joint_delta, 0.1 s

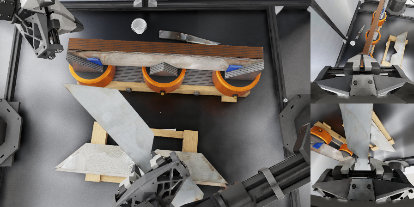R joints 24 31 -25 -34 93 -103, -96 5 198, 56 14 -82, -55 80 -24, 43. L joints 38 -22 29 -16 45 32, 196 149 264, 23 -62 -75, -96 -27 -8, 0. Camera -129 -23 805, 26 1 -97, -1 -100 -1

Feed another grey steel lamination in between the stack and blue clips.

R528463516440504613487
